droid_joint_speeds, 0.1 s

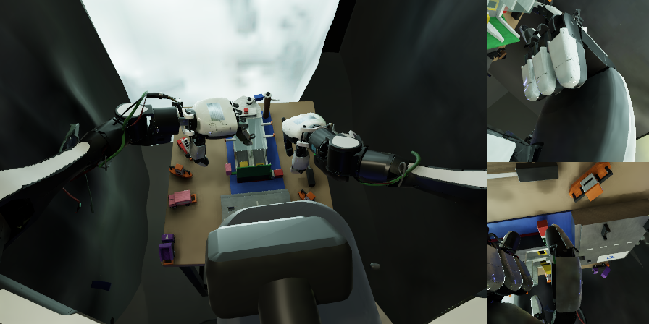R joints -19 -61 49 -70 -39 18, 430 -109 69, -15 58 -80, -99 -12 10, 37, tips 43 104 67, 46 42 73, 22 75 5, 35 74 -9, 46 75 -28. L joints 19 -63 75 83 -44 -7, 437 62 119, -49 -36 -79, 32 -92 22, 94, tips 31 -134 75, 35 -13 79, 22 -73 14, 35 -74 -2, 50 -73 -16. Camera 22 43 765, 51 -3 -86, -4 -100 1

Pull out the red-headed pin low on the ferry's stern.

[-0.05, -0.15, -0.02, -0.15, -0.24, 0.16, 0.64, 0.000, 0.000, 0.000, 0.000, 0.000, 0.000, 0.000, 0.000, 0.000, 0.000, 0.000, 0.000, 0.000, 0.000, 0.000, -0.03, -0.04, 0.06, 0.07, -0.12, -0.02, 0.00, 0.000, 0.000, 0.000, 0.000, 0.000, 0.000, 0.000, 0.000, 0.000, 0.000, 0.000, 0.000, 0.000, 0.000, 0.000]
